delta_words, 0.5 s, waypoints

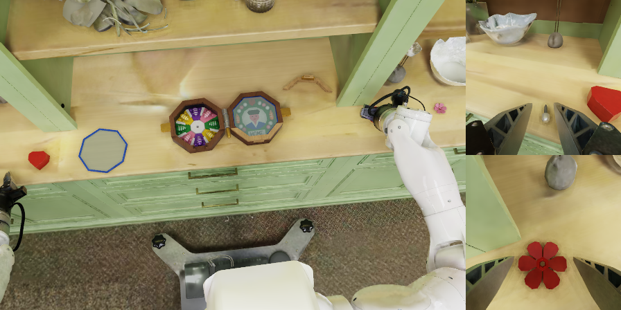R 449 1016 500, 17 82 55, 96 -1 -30, 76. L -649 998 293, -33 47 82, 92 0 38, 26. Camera 1233, 0 94 34, 100 0 0

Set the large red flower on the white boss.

R left 1 down 9 away 1 tipaway 0 close 22 L up 1 tipaway 0 open 1
